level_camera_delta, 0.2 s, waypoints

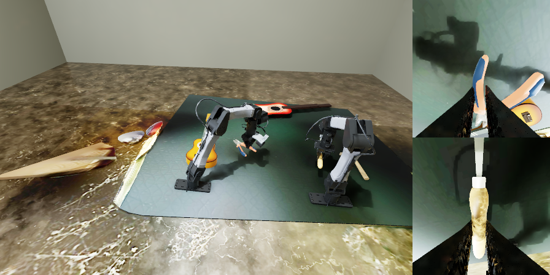R 670 833 970, 0 100 -4, 91 -1 -41, 23. L 255 800 1049, -2 100 -1, -64 -2 -77, 19. Camera 914, 0 57 82, 100 0 0

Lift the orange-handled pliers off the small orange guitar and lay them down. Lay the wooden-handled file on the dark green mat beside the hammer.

R530503510504488499477 L527496481501507499481
